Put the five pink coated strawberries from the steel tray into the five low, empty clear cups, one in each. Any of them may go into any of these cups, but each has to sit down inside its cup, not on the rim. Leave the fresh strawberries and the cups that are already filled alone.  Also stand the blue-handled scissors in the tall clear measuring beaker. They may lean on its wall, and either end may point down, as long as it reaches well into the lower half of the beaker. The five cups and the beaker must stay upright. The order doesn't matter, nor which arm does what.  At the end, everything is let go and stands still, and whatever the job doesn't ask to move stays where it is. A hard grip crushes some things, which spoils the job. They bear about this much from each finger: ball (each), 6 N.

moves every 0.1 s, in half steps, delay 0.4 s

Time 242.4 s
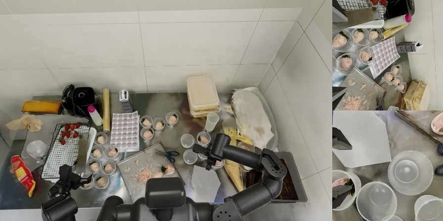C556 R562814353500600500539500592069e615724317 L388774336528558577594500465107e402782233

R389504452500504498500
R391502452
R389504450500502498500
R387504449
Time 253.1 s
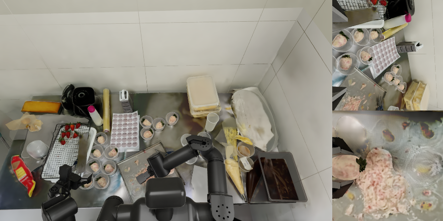C556 R485830340501600499445501583046e553735349 L388774336528558577594500465107e402782233

R573468594502518500500
R586490599502520500500
R586496599502520500500
R588500599500520498500
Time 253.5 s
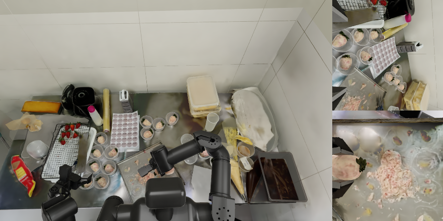C556 R491813349500600499450501587046e561726348 L388774336528558577594500465107e402782233

R586500599500520498500e557504483
R588500599502520500500e551512483
R585504593500520502500
R587506595500520500500
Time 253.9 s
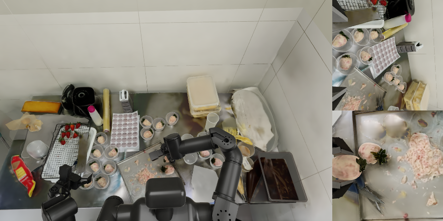C556 R508812369500600499462500592045e575720345 L388774336528558577594500465107e402782233

R587508597500520498500
R572512578500518498500
R555516559500514500500
R528512530498508500500e504522500
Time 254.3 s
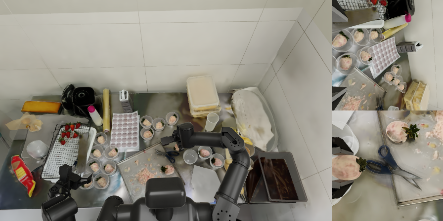C556 R526812389500600500474500597045e583721343 L388774336528558577594500465107e402782233

R512506509e504514500
hold
hold
hold
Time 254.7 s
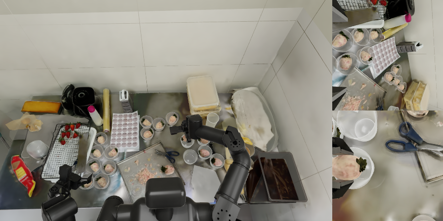C556 R537814402501600500484500599045e584723343 L388774336528558577594500465107e402782233

R500520500
R502540498
R500552496
R498552496
R498546496
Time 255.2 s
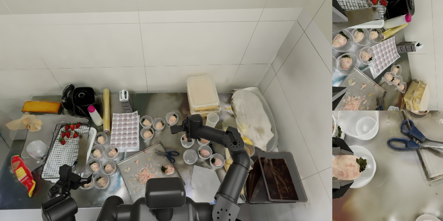C556 R537816402500600500485500599045e584726343 L388774336528558577594500465107e402782233

R500540498
R500532498
R498526498
R498512500500498500507
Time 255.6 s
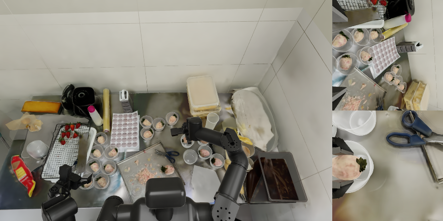C556 R537825402500600500485500599045e583731343 L388774336528558577594500465107e402782233

R498504500500498500507
R500500500502500500506
hold
hold
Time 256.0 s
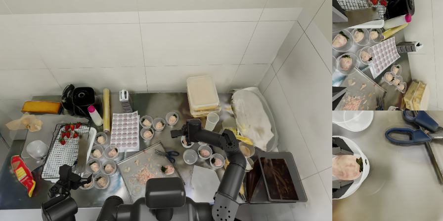C556 R537830402500600500484500599046e582733344 L388774336528558577594500465107e402782233

hold
hold
R500478500
R500454500
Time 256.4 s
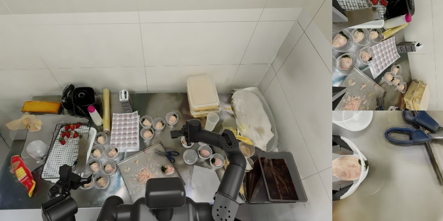C556 R537830402500600500484500599051e582733343 L388774336528558577594500465107e402782233

R492428492
R485412483
R455438445500496500525
R433470412500494500525
R420492389500490502517e500514500
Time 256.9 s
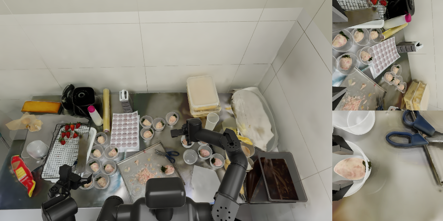C556 R537823401501600500485500599051e584729343 L388774336528558577594500465107e402782233

R420494391500492502505e492528506
R420500387498494502500
R418502389500492502500
R420524393500490502500
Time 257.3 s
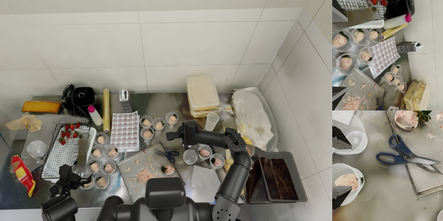C556 R526814386501600501482499598074e584726343 L388774336528558577594500465107e402782233

R426546398498492502500
R445560419496494502500
R461562444496494502500
R484538473
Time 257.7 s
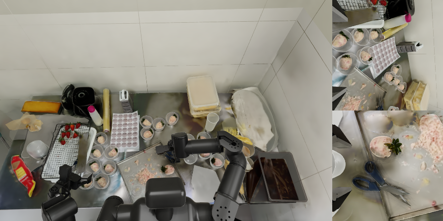C556 R511815365501600502479498598074e579734344 L388774336528558577594500465107e402782233

R495514488
hold
hold
hold
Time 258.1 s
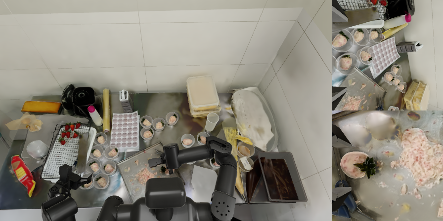C556 R503826353500600500476500597074e572745345 L388774336528558577594500465107e402782233

hold
R498516502500508500500
R500532504500518500500
R498538498498512500500
R498532496
R498526496
R500524496
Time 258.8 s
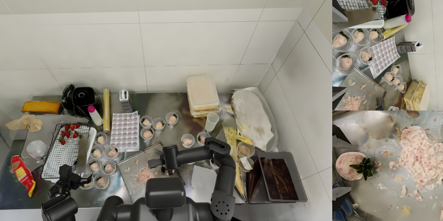C556 R503829354500600501482499598074e571749344 L388774336528558577594500465107e402782233

R498514498500500500492e496486506
R500506498500500500492e496478508
R500496508502500500487
R500498502500500500490
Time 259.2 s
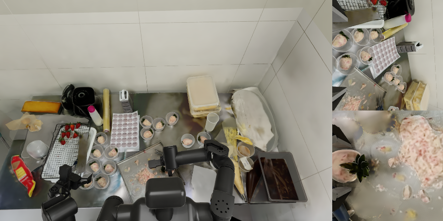C556 R503835353500600500483500599074e570752344 L388774336528558577594500465107e402782233

R500500500500500500494
hold
Re498490504
Re498490504
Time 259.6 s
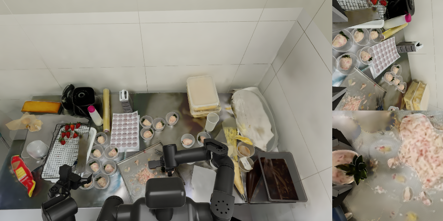C556 R503835353500600500484500599063e570751344 L388774336528558577594500465107e402782233

hold
hold
hold
hold
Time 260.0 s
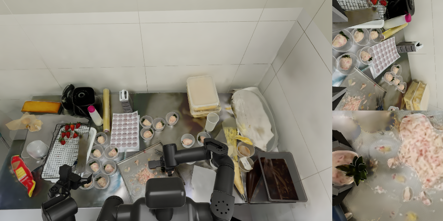C556 R503835353500600500484500599063e569750344 L388774336528558577594500465107e402782233

hold
hold
R500464500
R500428500
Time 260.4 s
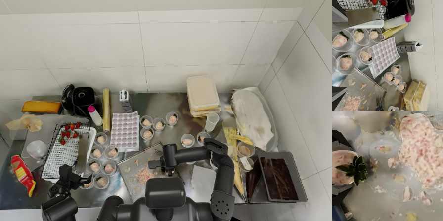C556 R503835353500600500484500599062e569750345 L388774336528558577594500465107e402782233

R527408522502510502500
R558408537502520502500e556428499
R589438557504528500500
R604464568506530500500
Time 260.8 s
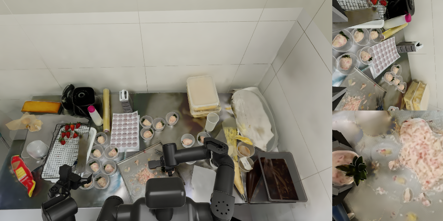C556 R503829352501600499483501599062e572746345 L388774336528558577594500465107e402782233

R617494559502532500500
R615506557500534500500
R596514546500528500500e554470471
R576516536500522500500e535474478
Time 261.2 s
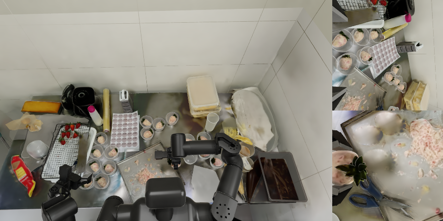C556 R520816361500600500501500600062e583736343 L388774336528558577594500465107e402782233

R543508521500512498500
R516502507
hold
hold
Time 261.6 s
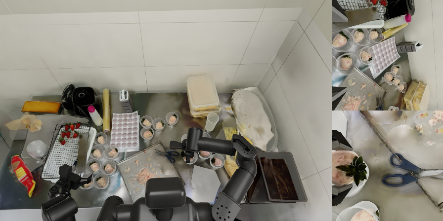C556 R539819371499600500520500598062e595732337 L388774336528558577594500465107e402782233

R500516502
R498534502
R498544496
R500540496
R500532498e494502504
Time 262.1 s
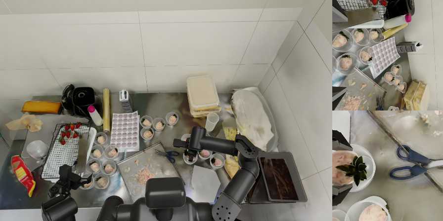C556 R540820372500600500522500598062e597731336 L388774336528558577594500465107e402782233

R500524498e494496506
R502510500500500498507
R502500500500500500507
R500498500500500500505
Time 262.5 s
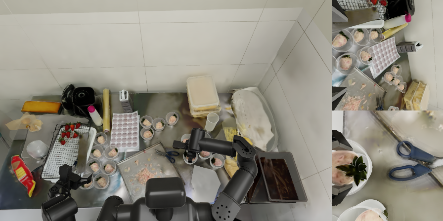C556 R540828371500600500522500597062e596734336 L388774336528558577594500465107e402782233

hold
hold
hold
R502480500
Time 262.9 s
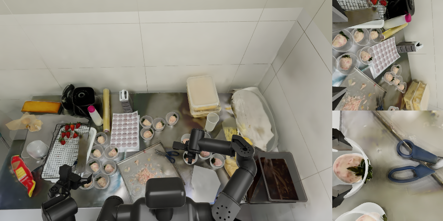C556 R540829372500600500522500598067e595733337 L388774336528558577594500465107e402782233

R500460500
R496440504
R494432504
R470450502509510513479
R448472499515522525479e525514483
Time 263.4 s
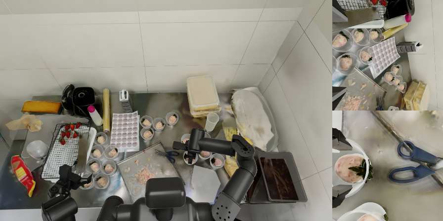C556 R540825371501600499522500597067e595732337 L388774336528558577594500465107e402782233

R436494492514528533485e527530480
R432502498518530533500
R432512490516530533500
R435518488514528533500
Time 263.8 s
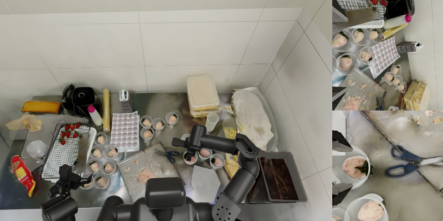C556 R534816371492600505530498595051e598731335 L388774336528558577594500465107e402782233

R443530489514528533500
R447540487514528533500
R455548485512526529500
R461550484508524527500
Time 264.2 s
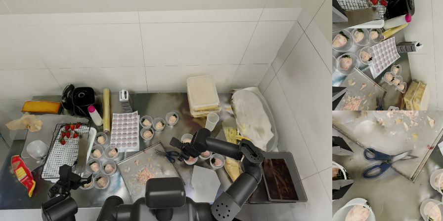C556 R520817371472593523551494586048e603739330 L388774336528558577594500465107e402782233

R481534485503512516500
R499518486
hold
hold
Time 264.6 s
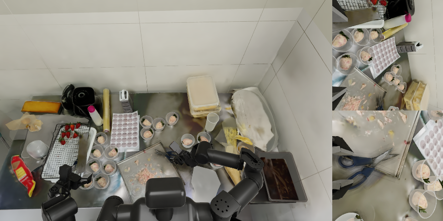C556 R510824371458581540568498574048e607749324 L388774336528558577594500465107e402782233

hold
R494516502
R488532505
R490536501
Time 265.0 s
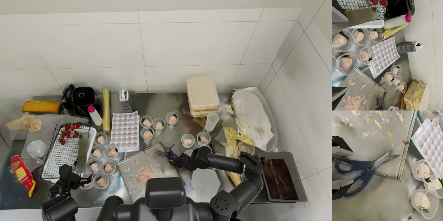C556 R509826369457581540568500573048e607752322 L388774336528558577594500465107e402782233

R496532500
R500518498498500500467
R498506498498500500467
R498500500500500500478
R498500500500500500479
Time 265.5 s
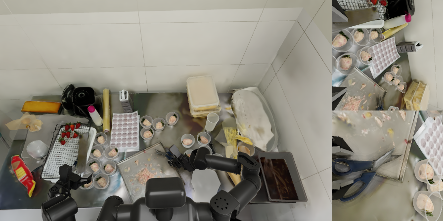C556 R508832371457581541568500573048e605754323 L388774336528558577594500465107e402782233

R498500500500500500479
R498500500500500500479
R488472503
R478444507
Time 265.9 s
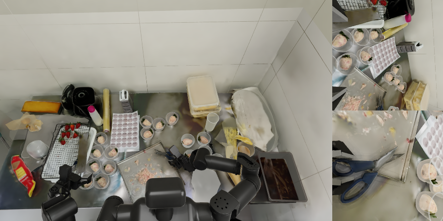C556 R508833370457581540568500573037e605754323 L388774336528558577594500465107e402782233

R481418523506496496490
R492412532510494493490
R529412554523484479490
R560418568534474468490
R578416577538474466490e520448493
R582420573536474464490e525454485
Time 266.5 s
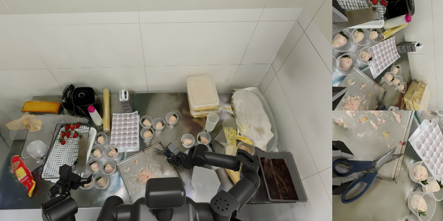C556 R506820373459582540567497574037e604749326 L388774336528558577594500465107e402782233

R580420569536474466490
R580420569536474466490
R584424565534474464490
R582426565534474464490
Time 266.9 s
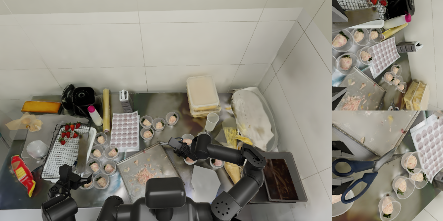C556 R520805386470579553546463581037e607738326 L388774336528558577594500465107e402782233

R583428563534474464490
R587432563534474464490
R595438562534476464490
R603442560534476462490
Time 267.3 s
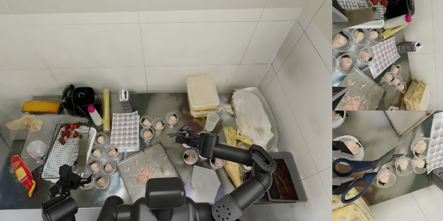C556 R537789401477570568516434574037e613729320 L388774336528558577594500465107e402782233

R607450558534476462490e534512438
R611456558534476464490e527520445
R617466553532476464490
R621466553534476464490
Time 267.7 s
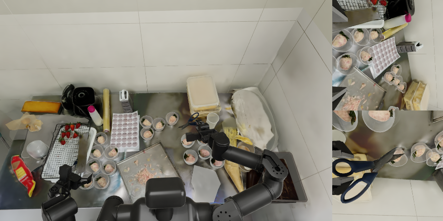C556 R554775414479557580481418553037e620724310 L388774336528558577594500465107e402782233

R625472549534478464490
R627476547532478464490
R610484538526482471490
R590488531521486477490
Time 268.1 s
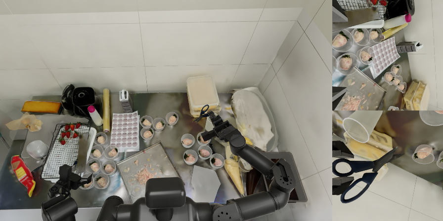C556 R575766425474540588449417523037e624726301 L388774336528558577594500465107e402782233

R545496517511492487490
R518502505
hold
hold
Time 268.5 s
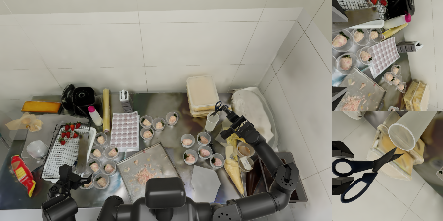C556 R596762433468528590431428497037e624726301 L388774336528558577594500465107e402782233

hold
R494528500
R488556501500500496490
R482578501498500494490
R480580501498498496490
R478576501498498496490
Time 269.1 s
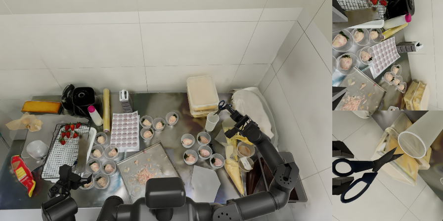C556 R598764434468527591430429496037e624726302 L388774336528558577594500465107e402782233

R478572501498500494490
R480554501499500486490
R480540499497500478490
R482526501498500472490
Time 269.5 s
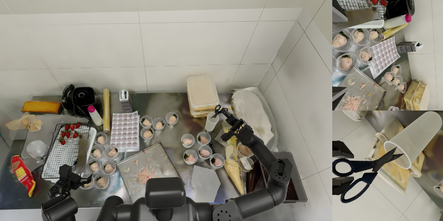C556 R594779435469528591427432496037e622729306 L388774336528558577594500465107e402782233

R480524501498500470490
R480518503498500472490
R478518503498498472490e493508512
R476518505500498472490e491508514
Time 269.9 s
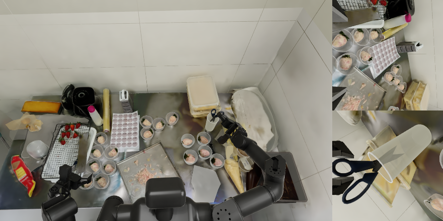C556 R591788435474535590417444498037e620730309 L388774336528558577594500465107e402782233

R474522502498500472490
R482512501499500484514
R492502500500498498508
R502496500500500500505
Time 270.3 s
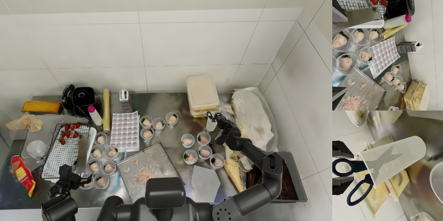C556 R587792436482541590407464498037e619730312 L388774336528558577594500465107e402782233

hold
hold
hold
hold
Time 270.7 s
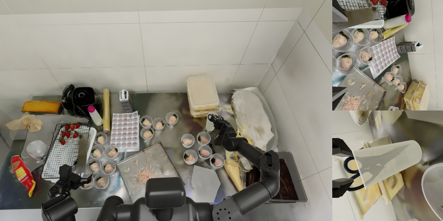C556 R585794436485543589405470498044e618730314 L388774336528558577594500465107e402782233

hold
hold
R503484482
R506466464
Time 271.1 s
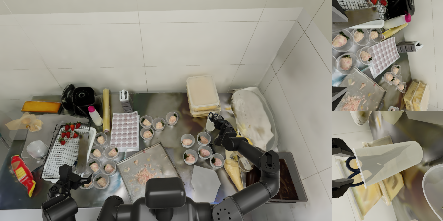C556 R585794436485543589404470498044e619730312 L388774336528558577594500465107e402782233

R509448454
R507440452
R504438458
R504438462
R501462480
R500482498
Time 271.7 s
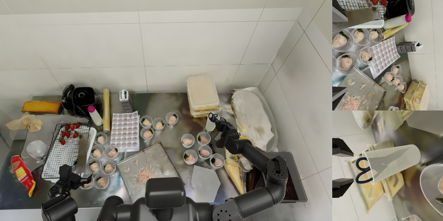C556 R587786426485544589404471499044e623728304 L388774336528558577594500465107e402782233

R498496502
R498496502
R498496502
hold
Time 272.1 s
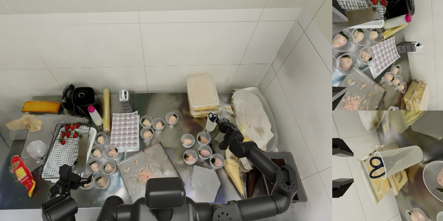C556 R588779422485543589405470499044e626728296 L388774336528558577594500465107e402782233

hold
hold
hold
hold
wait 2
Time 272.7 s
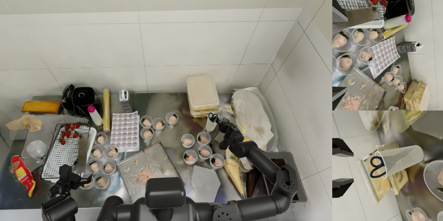C556 R587779422485543589405470498044e626728296 L388774336528558577594500465107e402782233

hold
hold
hold
hold
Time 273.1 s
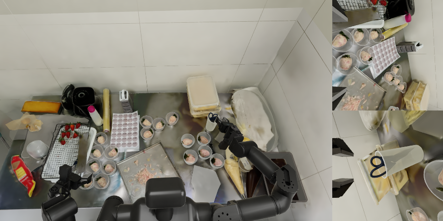C556 R587779422485543589404470498044e626728296 L388774336528558577594500465107e402782233

hold
hold
hold
hold
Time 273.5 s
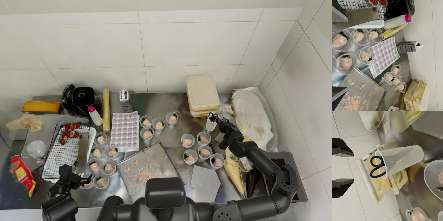C556 R587779422485543589404470498044e626728296 L388774336528558577594500465107e402782233

hold
hold
hold
hold
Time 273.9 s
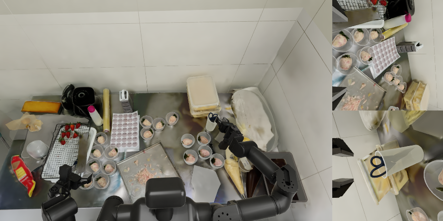C556 R587779422485543589404470498044e626728296 L388774336528558577594500465107e402782233

done
